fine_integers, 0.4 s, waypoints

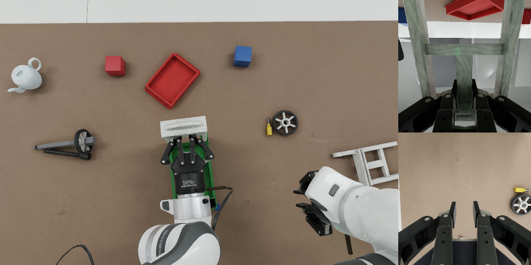R 368 -242 205, -1 15 -99, 99 11 0, 29. L 543 38 191, 99 10 -12, -10 100 0, 21. Camera 454 0 873, 12 0 -99, -1 -100 0
36798,-24154,20525,-20195,-22592,-1515,2899,54308,3833,19105,-796,16925,744,2110

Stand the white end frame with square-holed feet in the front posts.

36791,-24198,20531,-20138,-22625,-1580,2888,54393,3735,17543,-828,16927,850,0
